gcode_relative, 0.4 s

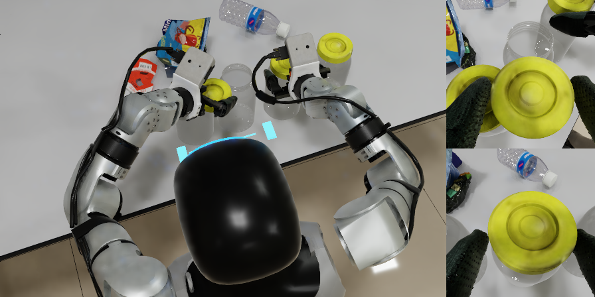R 419 -207 128, 85 -1 -53, 0 -100 1, 73. L 378 -45 166, 51 -61 -61, -76 -65 2, 68. Camera -213 107 967, 50 -15 -85, -28 -96 0

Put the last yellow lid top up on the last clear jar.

T1 G91 G1 X-6.4 Y0.8 Z12.9 A-0.2 B-0.3 C-0.3 S74.0
T2 G91 G1 X0.0 Y0.0 Z0.0 A0.0 B0.0 C0.0 S61.7
